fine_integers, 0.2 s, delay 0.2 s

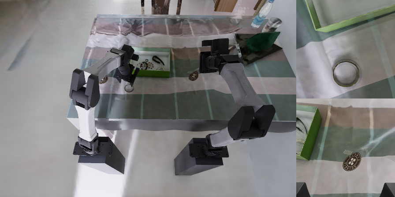R 375 -274 210, 67 7 -74, 10 -99 0, 30. L 369 153 86, 22 -8 -97, -35 -94 0, 74. Camera -181 8 886, 49 1 -87, 2 -100 0
37517,-27376,21022,-28917,-1462,-11205,3037,36919,15251,8622,30323,-5430,3643,7400

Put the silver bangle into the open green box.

37518,-27375,21021,-28932,-1448,-11202,3073,36951,15241,6026,30399,-5441,3261,7400
